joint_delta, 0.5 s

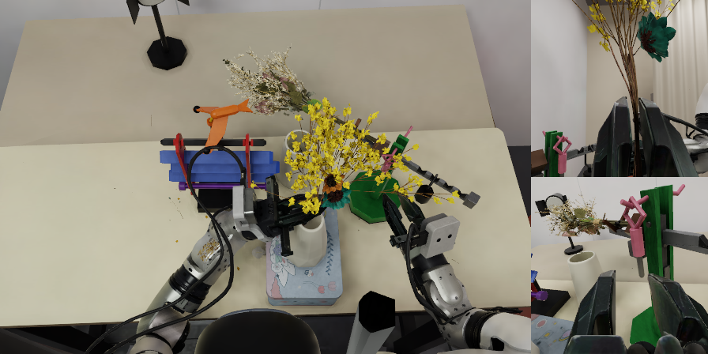R joints -43 -99 93 -24 85 -65 -7, 298 -227 174, 96 29 0, 28 -94 -17, 22. L joints -44 14 -29 0 -53 -4 -41, 253 -88 270, -1 -81 58, -100 0 -2, 6. Camera -9 -3 864, 46 -2 -89, -5 -100 -1

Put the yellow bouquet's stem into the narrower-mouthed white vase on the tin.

R500500500500500500500501 L528504493530517465457498
